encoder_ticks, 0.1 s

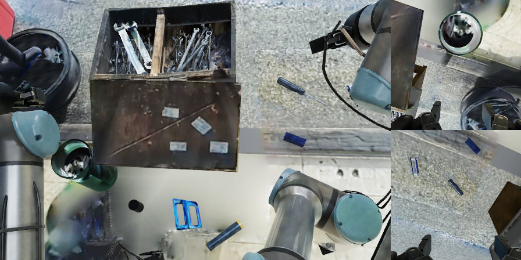R joints 46 -127 111 -95 -70 -41, 375 -364 417, 48 1 -88, 0 100 1, 88. L joints 80 -106 99 -102 -88 -6, 470 370 409, 34 -2 -94, 7 100 0, 61. Camera 4 -7 1064, 38 1 -93, -28 -95 -13
2567,606,3308,969,1253,1585,88,2962,839,3174,884,1045,1984,61

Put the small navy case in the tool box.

2567,606,3308,969,1253,1585,88,2970,826,3186,881,1044,1996,62
